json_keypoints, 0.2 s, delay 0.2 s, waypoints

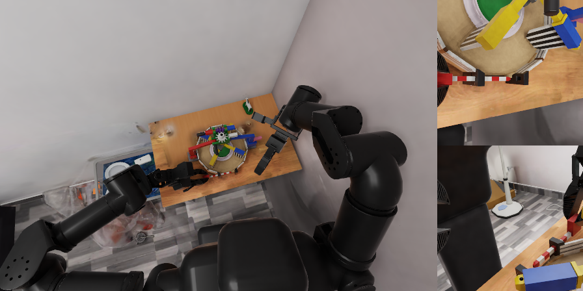R 290 -111 153, -65 57 -50, 30 -41 -86, 24. L 314 100 59, 4 -70 -71, -100 -7 0, 12. Camera 163 52 908, 31 -4 -95, -15 -99 -1
{"right": {"points": [367.9, -179.8, 213.3, 283.5, -101.8, 172.4, 296.8, -119.9, 134.2]}, "left": {"points": [308.5, 183.9, 144.7, 297.7, 98.5, 59.5, 329.6, 100.6, 59.4]}}

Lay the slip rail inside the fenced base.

{"right": {"points": [367.7, -179.8, 211.8, 282.9, -101.8, 171.7, 295.9, -119.7, 133.6]}, "left": {"points": [308.5, 177.8, 144.6, 303.4, 92.8, 59.4, 323.4, 94.1, 59.3]}}
